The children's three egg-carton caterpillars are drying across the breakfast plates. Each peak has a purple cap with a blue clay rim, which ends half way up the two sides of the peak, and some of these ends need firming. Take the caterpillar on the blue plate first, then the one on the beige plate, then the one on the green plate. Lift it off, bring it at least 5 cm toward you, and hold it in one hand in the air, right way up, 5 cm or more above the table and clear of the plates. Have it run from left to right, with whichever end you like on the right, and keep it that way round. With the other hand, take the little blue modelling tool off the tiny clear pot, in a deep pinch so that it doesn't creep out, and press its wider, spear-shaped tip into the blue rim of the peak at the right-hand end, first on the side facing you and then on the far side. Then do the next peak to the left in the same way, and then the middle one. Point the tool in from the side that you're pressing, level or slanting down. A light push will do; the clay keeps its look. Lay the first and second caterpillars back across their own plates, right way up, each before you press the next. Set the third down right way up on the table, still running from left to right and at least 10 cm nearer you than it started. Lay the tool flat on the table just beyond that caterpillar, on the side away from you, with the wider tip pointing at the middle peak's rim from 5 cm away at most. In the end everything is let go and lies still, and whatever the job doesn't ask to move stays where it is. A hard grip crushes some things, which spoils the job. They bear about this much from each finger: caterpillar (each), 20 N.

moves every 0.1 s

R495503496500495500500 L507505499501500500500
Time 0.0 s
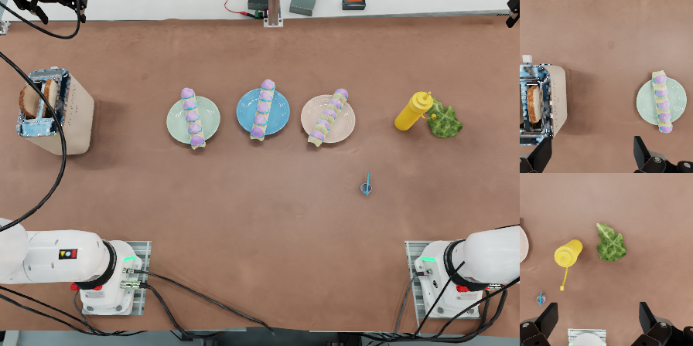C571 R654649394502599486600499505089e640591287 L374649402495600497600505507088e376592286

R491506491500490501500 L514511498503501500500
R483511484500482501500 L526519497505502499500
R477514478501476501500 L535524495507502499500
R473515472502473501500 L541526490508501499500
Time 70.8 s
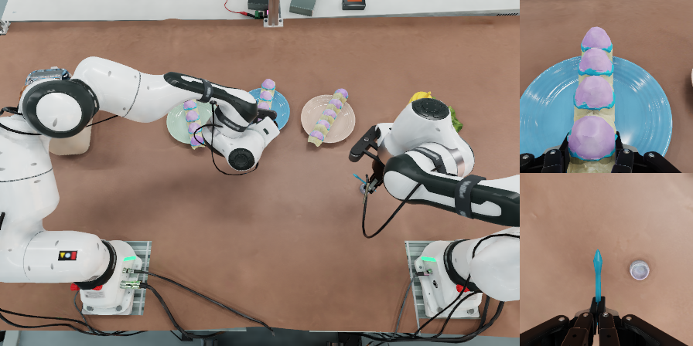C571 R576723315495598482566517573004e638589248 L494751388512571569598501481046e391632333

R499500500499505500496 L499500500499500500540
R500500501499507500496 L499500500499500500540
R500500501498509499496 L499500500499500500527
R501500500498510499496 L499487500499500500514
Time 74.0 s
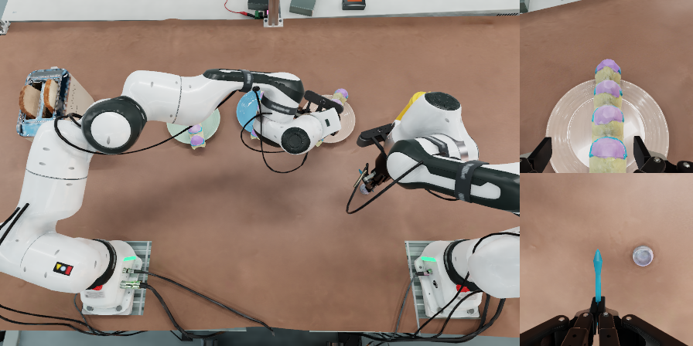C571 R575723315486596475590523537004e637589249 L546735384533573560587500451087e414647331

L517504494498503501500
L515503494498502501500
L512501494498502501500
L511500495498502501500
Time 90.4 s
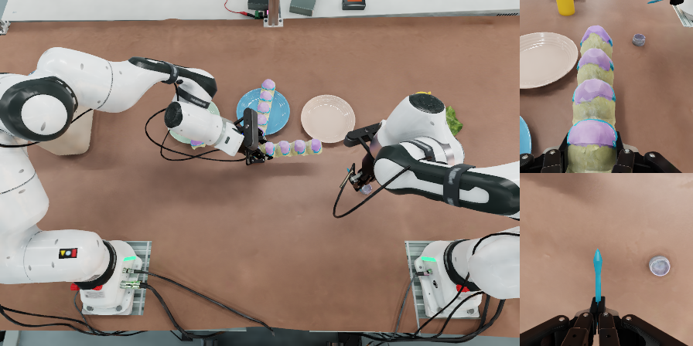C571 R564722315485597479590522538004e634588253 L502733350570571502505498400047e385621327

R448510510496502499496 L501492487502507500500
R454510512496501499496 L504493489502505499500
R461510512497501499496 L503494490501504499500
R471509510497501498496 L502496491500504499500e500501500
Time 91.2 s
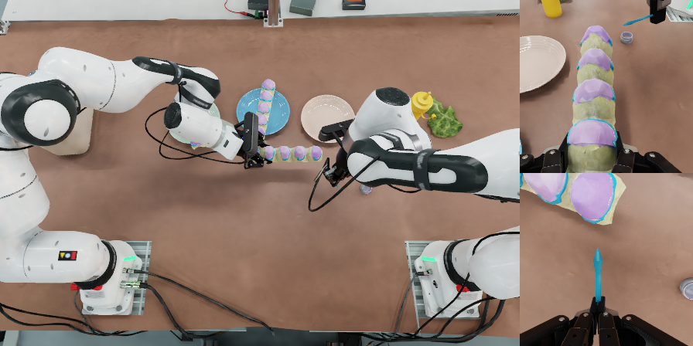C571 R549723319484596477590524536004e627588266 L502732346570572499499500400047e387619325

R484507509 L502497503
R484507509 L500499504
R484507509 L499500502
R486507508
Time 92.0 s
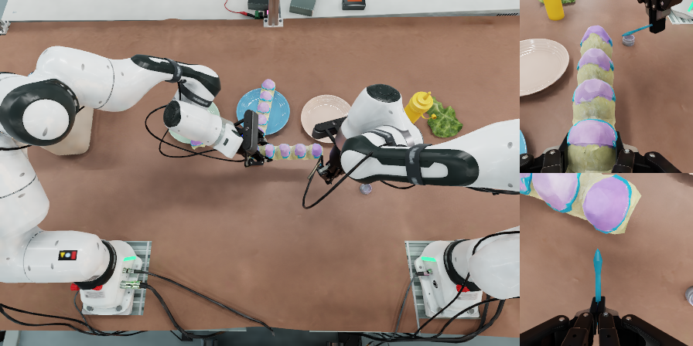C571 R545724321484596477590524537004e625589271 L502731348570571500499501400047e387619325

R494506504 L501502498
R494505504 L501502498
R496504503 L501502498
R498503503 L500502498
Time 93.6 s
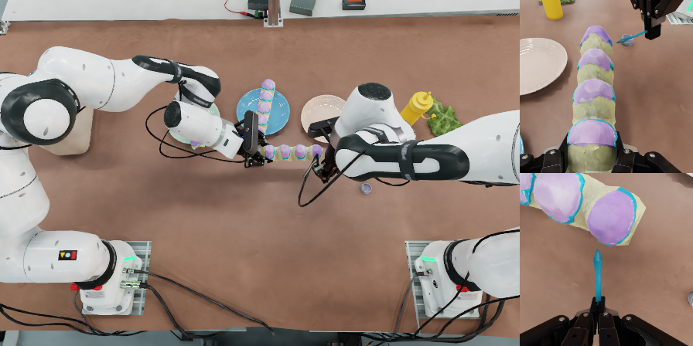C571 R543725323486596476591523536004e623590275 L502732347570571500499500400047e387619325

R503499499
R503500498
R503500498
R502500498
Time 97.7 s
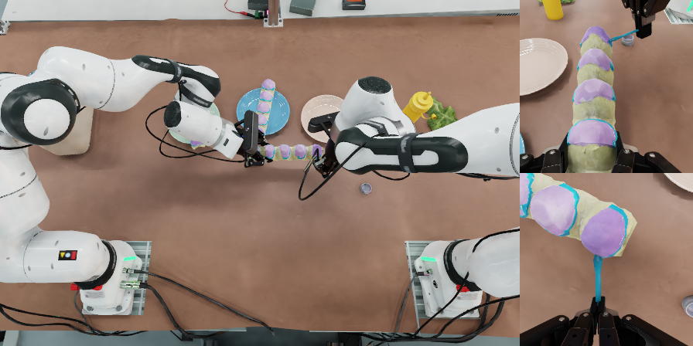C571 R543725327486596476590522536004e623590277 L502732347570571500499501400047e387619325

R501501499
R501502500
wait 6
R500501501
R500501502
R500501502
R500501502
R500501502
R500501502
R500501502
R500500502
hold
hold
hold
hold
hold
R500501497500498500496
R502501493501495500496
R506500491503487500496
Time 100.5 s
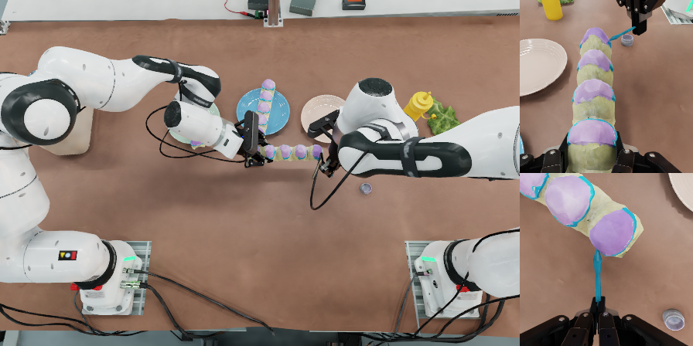C571 R547725328490597479578521559004e623590275 L503731347570571499499501400047e387619325

R514475498507472498496
R514474502507471498496
R513473505506471498496
R511476510506471498496
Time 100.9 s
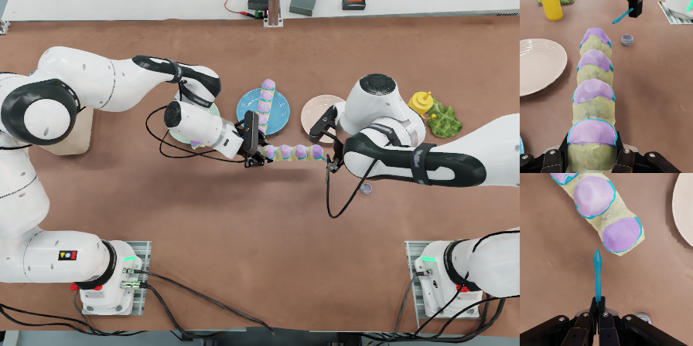C571 R551719331496599486558514580004e626589269 L503731347570571499499501400047e387619325

R510478514506472499496
R508482518505472499496
R507485520505472498496
R505490522505472498496
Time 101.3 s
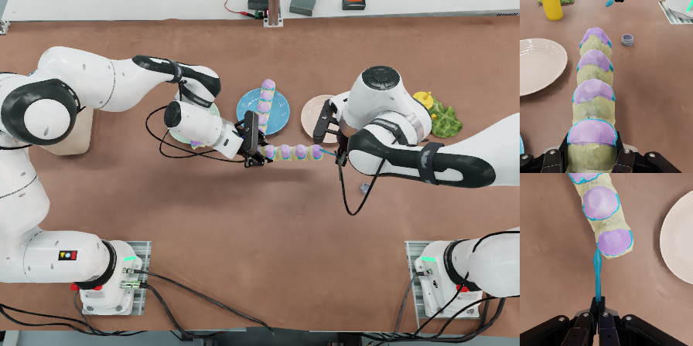C571 R553715338499600493533507594004e627588268 L503732347570571499499501400047e387619325

R503493524505472498496
R501496526505472498496
R499499529505472499496
R496502530505472499496
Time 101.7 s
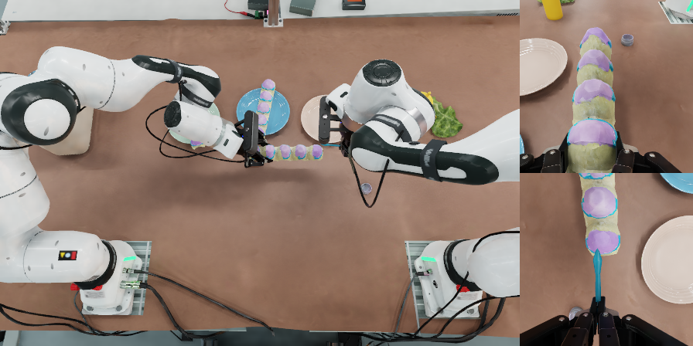C571 R555712344502600500509500600004e627588268 L503732347570571499499501400047e387619325

R493505531504472499496
R491508531504472499496
R489511531504472499496
R488514530504472500496
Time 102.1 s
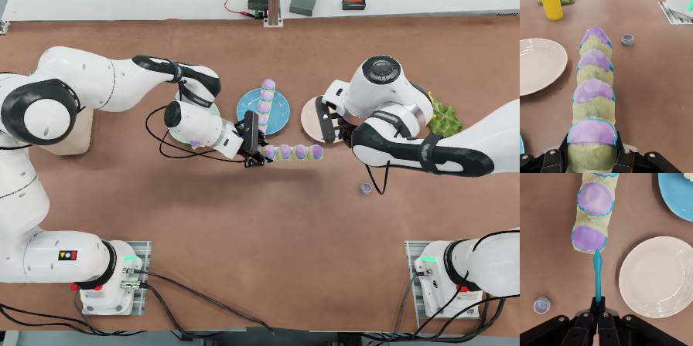C571 R555713355501600509477492597004e626589272 L503732347570571500499501400047e387619325

R487517529504472500496
R486519527504472499496
R485520525505472499496
R483520521505472499496
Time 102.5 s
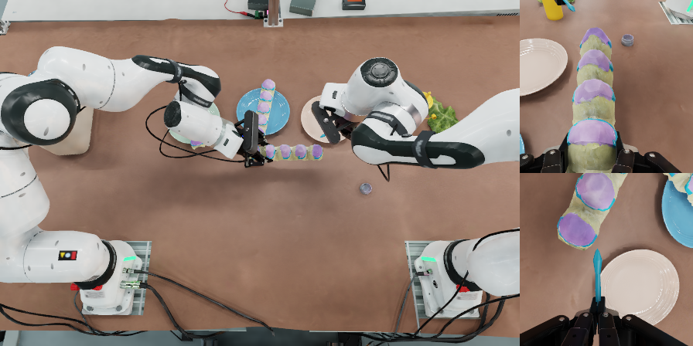C571 R553717363498599515451486586004e624590278 L503731347570571500499501400047e387619325

R483520519505471499496
R483519515504472499496
R483518513505472499496
R482517510505472500496
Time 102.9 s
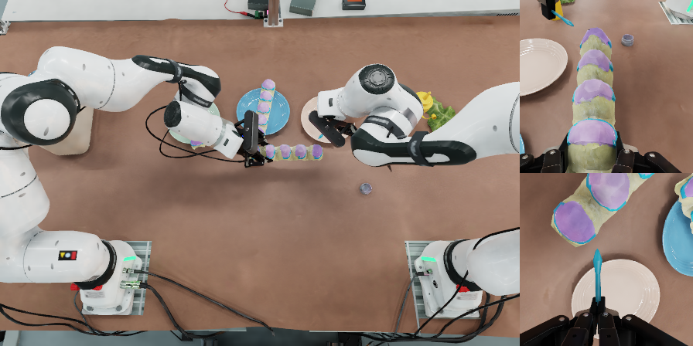C571 R550721367494598521428481567004e623591283 L503731347570571500499501400047e387619325

R481515507505472500496
R482514503505472499496
R483512500505474499496
R487510497503480499496
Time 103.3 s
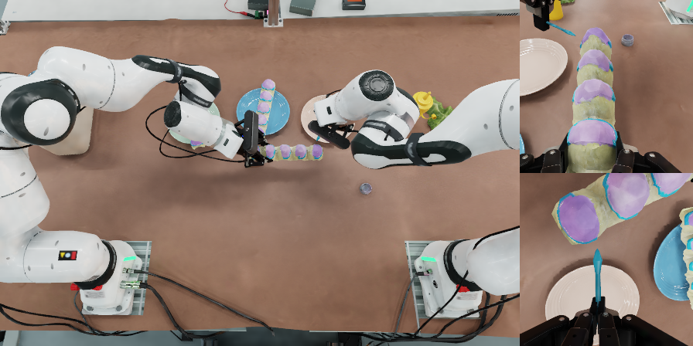C571 R545723369488596525413478544004e622593287 L503731347570571500499501400047e387619325

R491510494501488500496
R494510491500493500496
R495509491500497500496
R496509489
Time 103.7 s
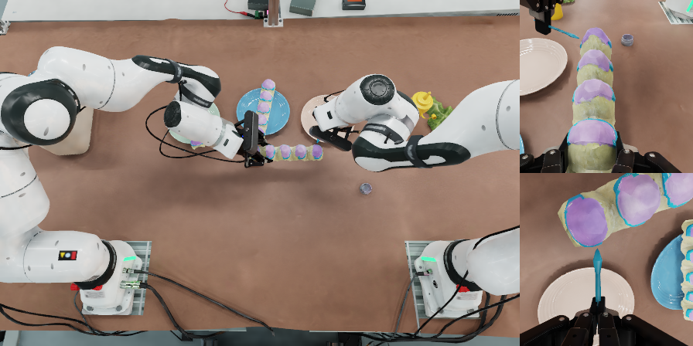C571 R544724369486596525410477537004e622593287 L502732347570571500499500400047e387619325

R496508487
R495507488
R495506489
R494505491
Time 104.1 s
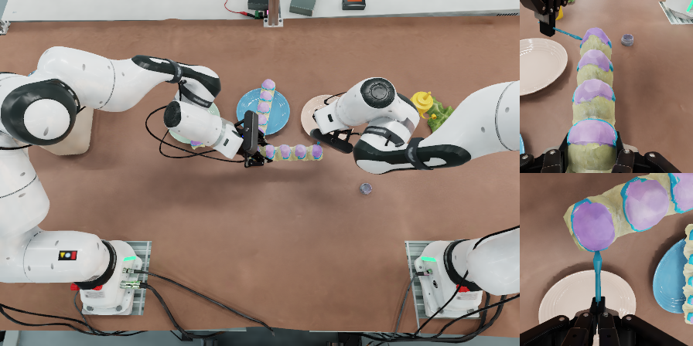C571 R545725367486596525409477536004e622593287 L502732347570571500499500400047e387619325

R494504492
R494504492
R494504492
R495504493
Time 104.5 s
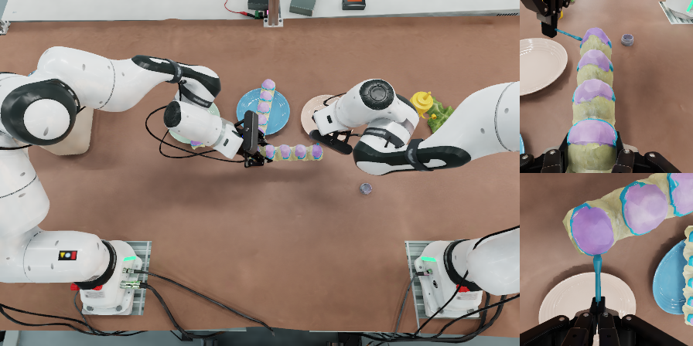C571 R544726366486596525410477536004e622593287 L502732347570571499499500400047e387619325

R496503495
R497502497
R497502498 L501499502
R497502499 L501499503
R497501499 L501499503
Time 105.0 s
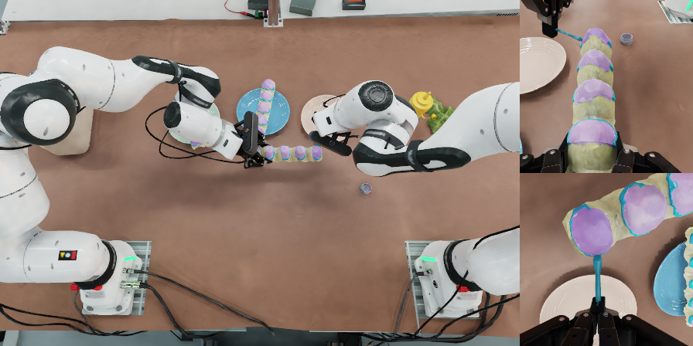C571 R544726366486596525410477537004e621593287 L502732347570571499499500400047e387619325

R497501499 L501499503
R497500499 L501499502
R497500499 L501499502
R497500499 L501499502
R497500500 L501499502
R498500500 L502499502
R498500500 L502499501
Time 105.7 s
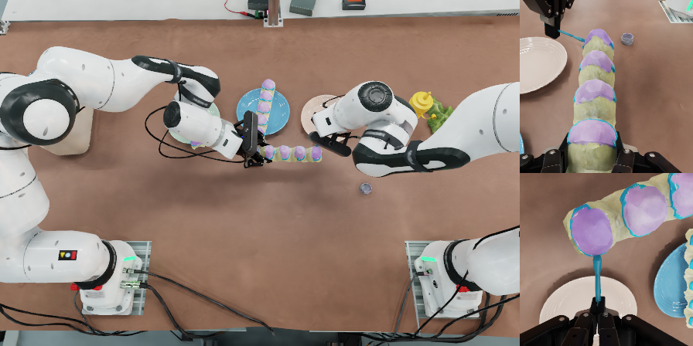C571 R544726365486596525410478537004e621593288 L502732347570571500499500400047e387619325

L502499501
L502499501
L502499501
L502499500
L502499500
R500500504499502500496 L502499500
R502500508498505500496 L502499500
R508499509496512500496 L502499500
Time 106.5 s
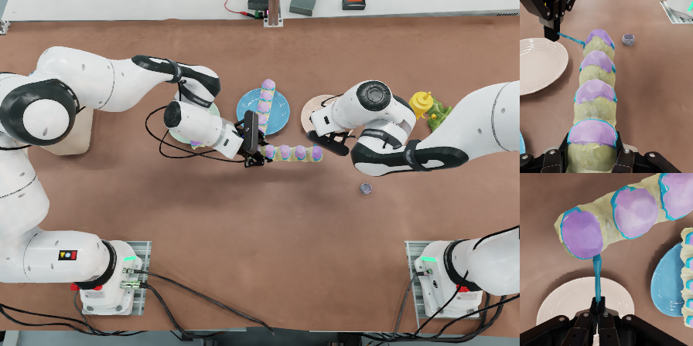C571 R542726366486596525411476539004e621593288 L503731348570571500499501400047e387619325

R516499510494519499496
R521493506493524498496 L499502498
R524487504492527498496 L498504496
R524481499492528498496 L498504496
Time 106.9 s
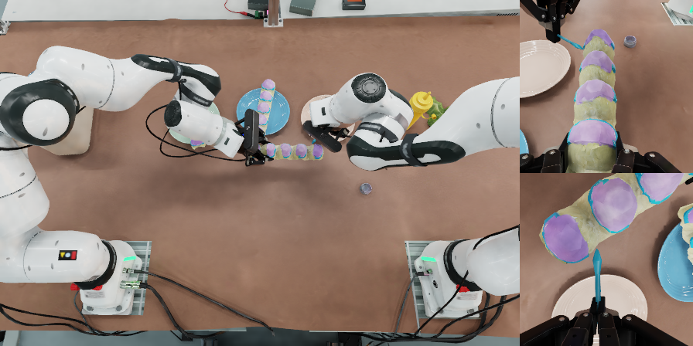C571 R544726367490597520423480560004e621593289 L503731348571571501500501400047e387619325

R524475494493528498496 L498504496
R524471489493528498496 L498504496
R523468484493528498496 L498504496
R522469480493528498496 L498504496
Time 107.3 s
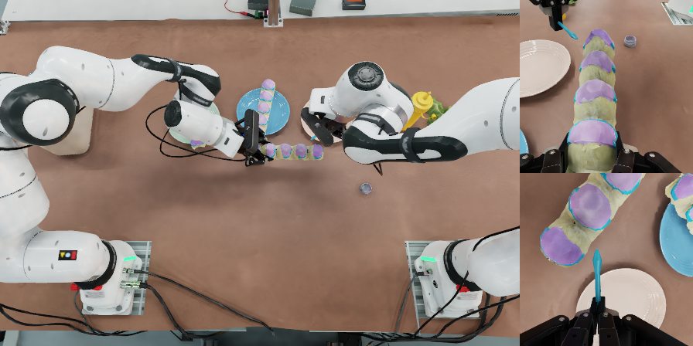C571 R546721364496599515443485581004e621592285 L503731348570571501500501400047e387619325

R520472477493528498496 L498503496
R517477474493528498496 L499503496
R514481471493528499496 L500501497
R511485469493528499496 L501501498
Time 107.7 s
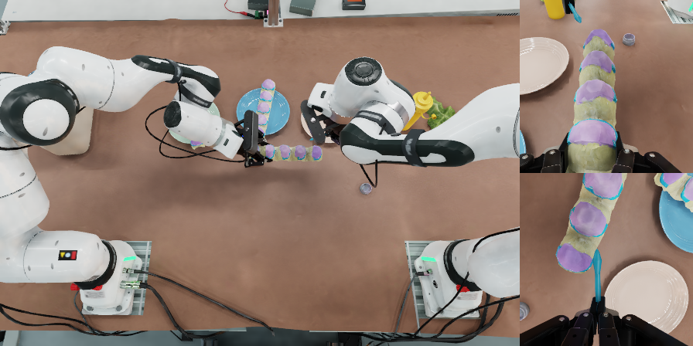C571 R546717357500600509468492594004e622591280 L502732347570571500500501400047e387619325

R510488468493528499496
R509490467493528499496
R508491467492528499496
R506491467492528499496
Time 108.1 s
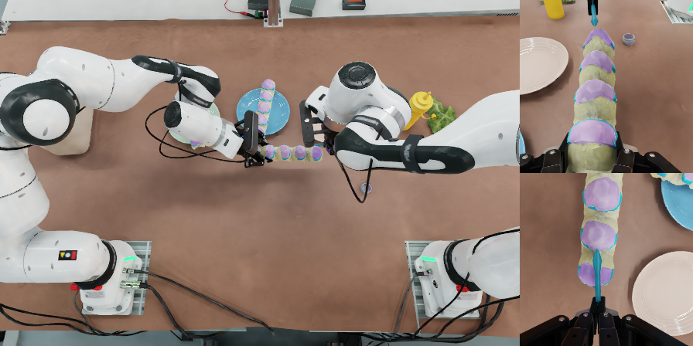C571 R544716347501600501496499600004e622590278 L502732347570571500500501400047e387619325

R505492467492528499496
R503493468493528499496
R502495468493528500496
R501498470493528500496
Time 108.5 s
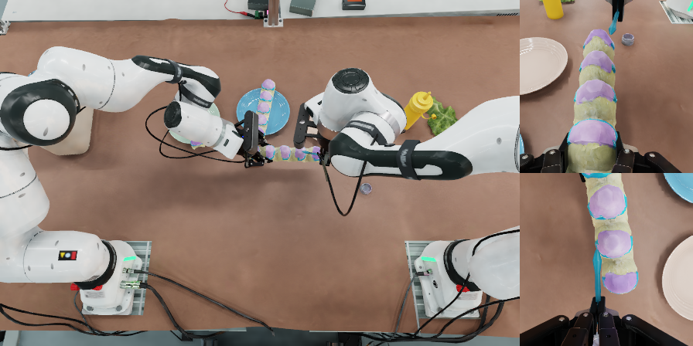C571 R540717337500600494524506597004e622590277 L502732347570571500499500400047e387619325

R502502471492528500496
R502506473492528499496
R502509475492528499496
R500512478492528499496
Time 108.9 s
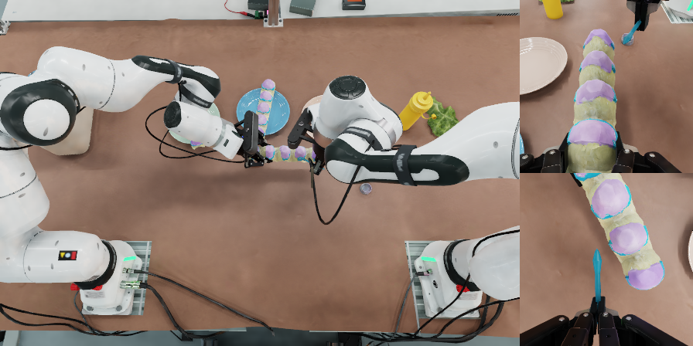C571 R537719329498599487550512586004e621590277 L502732347570571500499500400047e387619325

R497514481492528500496
R496514486492528501496
R495514490492528501496
R495513495492529501496
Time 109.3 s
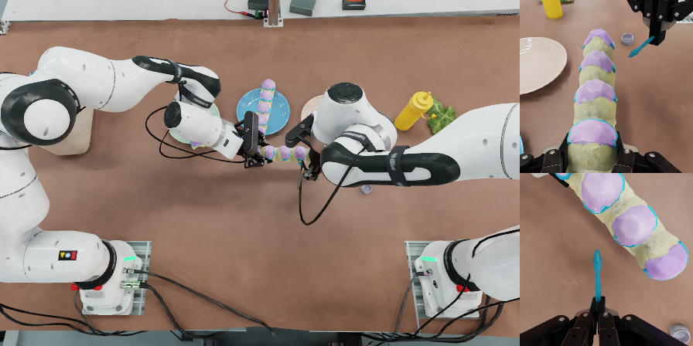C571 R534723324494598481572517567004e619591279 L502732347570571500499500400047e387619325

R495511497493529501496
R494508500493528501496
R495505502493527501496
R498503503495520501496
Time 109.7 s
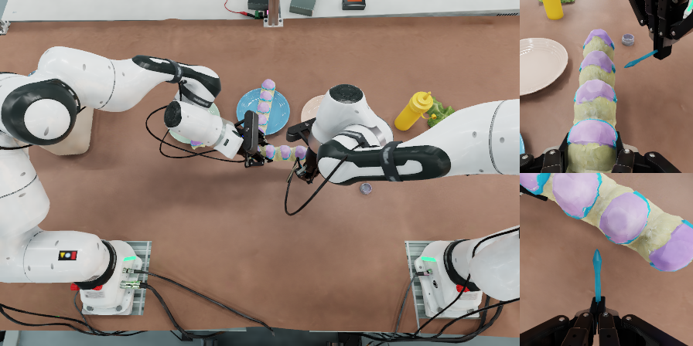C571 R531726322488597477588521543004e618592282 L503732347570571500499500400047e387619325

R501502507497512501496
R504502510498506501496
R505501511499504501496
R505501514499503502496
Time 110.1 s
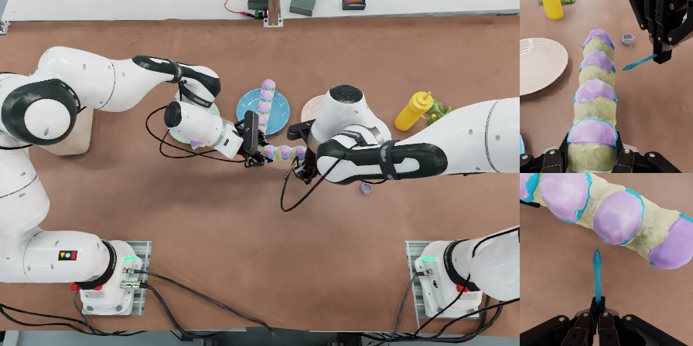C571 R530727322487596476590521537004e617593283 L503732347570571500499500400047e387619326

R506501516
R506500515
R507500513
R507499512
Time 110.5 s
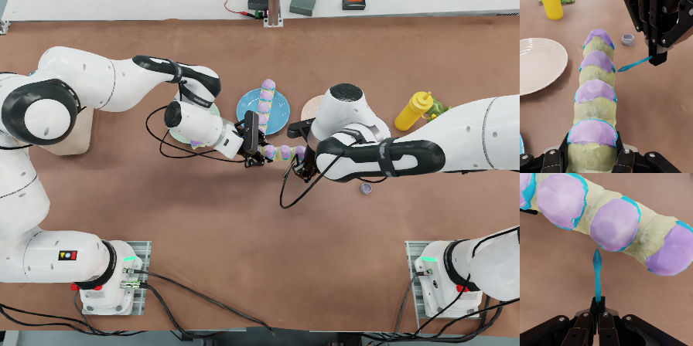C571 R529727324487596476591522536004e617593284 L503732347570571500499500400047e387619326

R507499511
R507498510
R507498510
R506498509
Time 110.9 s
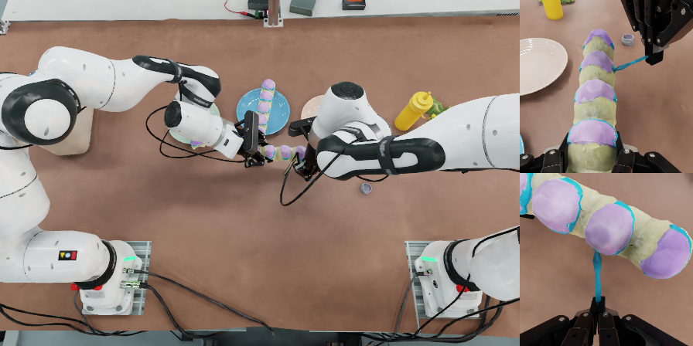C571 R530727325486596476591522535004e617593284 L503732347570571500499500400047e387619326

R505498506
R503498502
R503498501
R502499500 L499500498
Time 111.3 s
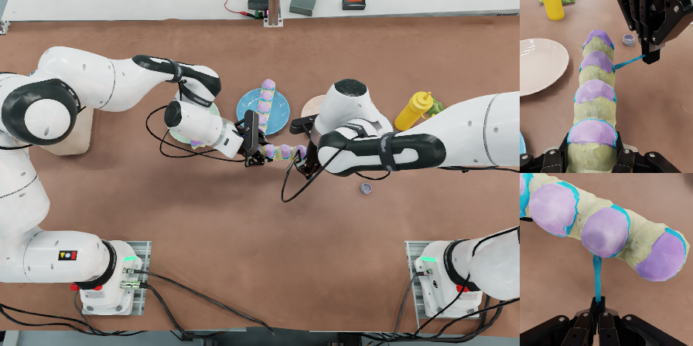C571 R531727326485596475591523535004e618593285 L503732348570571500499501400047e387619326

R502499500 L499500498
R502499500 L499500498
R502499499 L499500498
R502499499 L499500498
R502499499 L499500498
R502499499 L499500498
R502499499 L499500498
R502499499 L499500498
R502499499 L499500498
R502499499 L499500498
R502499499 L499500498
R502499499 L499500498
L499500498
hold
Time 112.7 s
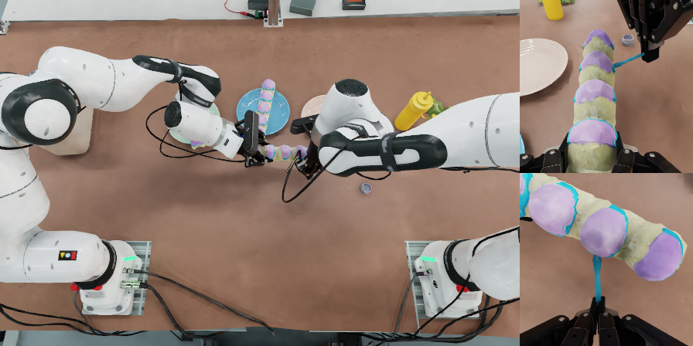C571 R531727326485596476591523535004e618593284 L503732347570571500499501400047e387619326

hold
hold
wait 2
R501501497501497500496
R502501493501495500496
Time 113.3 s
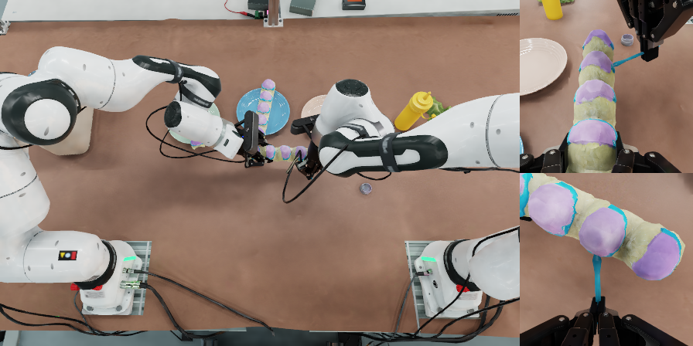C571 R532727326485596476590523536004e618593284 L503732347570571499499500400047e387619325

R506499492503487500496
R509498491505480499496
R511492493507475499496 L499499503
R512487496508473499496 L499499505
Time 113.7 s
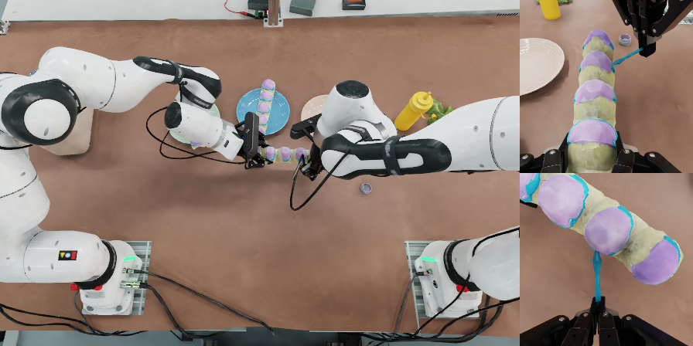C571 R534727325488596476584523549004e619592282 L503732346570571499498500400047e387619325

R512482501509471499496 L499499505
R512480505509471498496 L499499505
R512479510509471498496 L499499505
R511479513509471498496 L499499505
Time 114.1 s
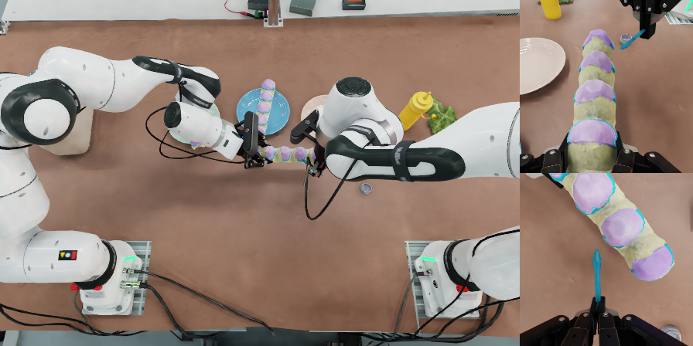C571 R538720327494598482564518575004e621590277 L502732346570571499499500400047e387619326

R509481519509471498496 L500499504
R508482524509471498496 L501499502
R507486528508471498496 L501499502
R506489531508471498496 L501499502
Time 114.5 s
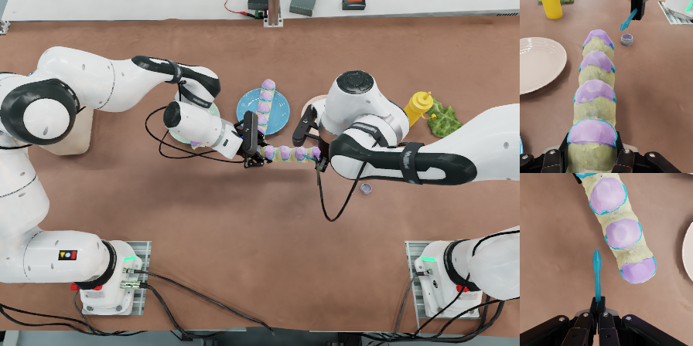C571 R540716331498599488544512589004e623590274 L502732347570571499499500400047e387619326

R504494533507471498496 L501499502
R502497534507471498496 L501499502
R500499535507471498496
R497502537507471499496
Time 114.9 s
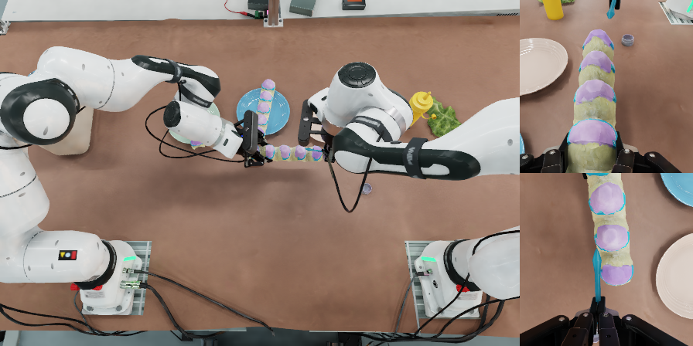C571 R543713340501600495516504599004e623590274 L502732347570571499499500400047e387619326

R493504538507471499496
R490507539508471500496
R487511539507471500496
R485514539507471500496
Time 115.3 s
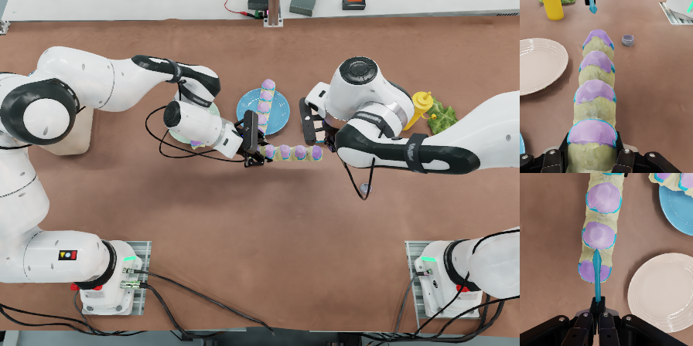C571 R544713350501600504485496599004e623590277 L502731347571571500499500400047e387619326

R484517538507471500496
R482520537507471500496
R481522534507471500496
R480523532507471500496
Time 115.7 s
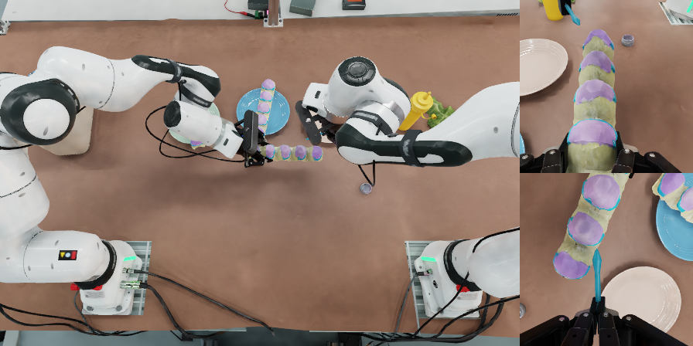C571 R543716359499599512458489590004e621591282 L503731347570571500499500400047e387619325

R479524528507470500496
R478523525507470500496
R476523521507470500496
R475522518507471500496
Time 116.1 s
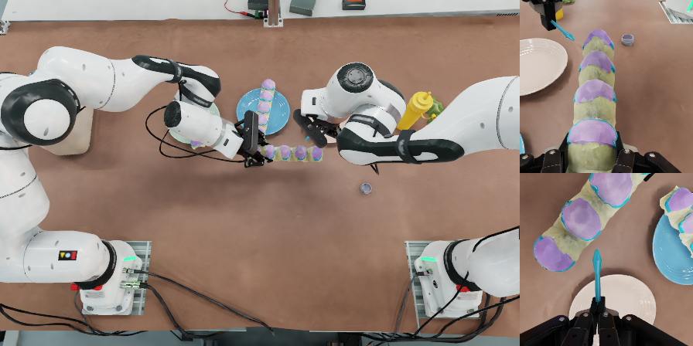C571 R541720364496598517436484576004e620593286 L502731347570571500499501400047e387619325

R474520515507471500496
R474518512506471501496
R474516509506470501496
R475514506506472501496
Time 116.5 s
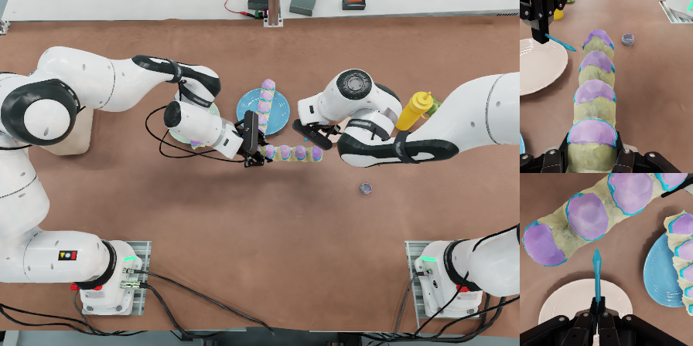C571 R536723368490597523416480551004e619595291 L502732347570571500499501400047e387619325

R478512503505478501496
R482513497503486501496
R485513493501492501496
R487512492501495501496
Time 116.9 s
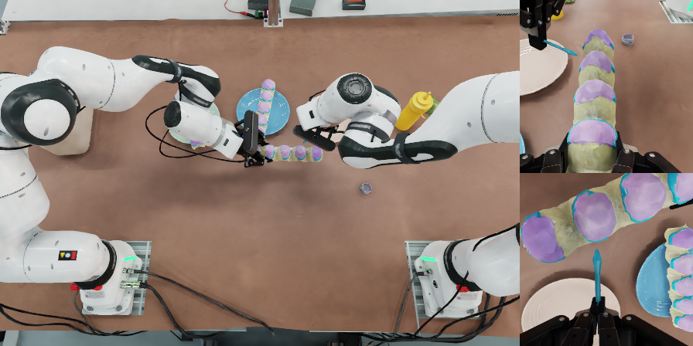C571 R534724368488596524411479540004e618595292 L502732347570571500499501400047e387619325

R487512490500496501496
R486511489500497502496
R486510489500497502496
R486509491500497502496
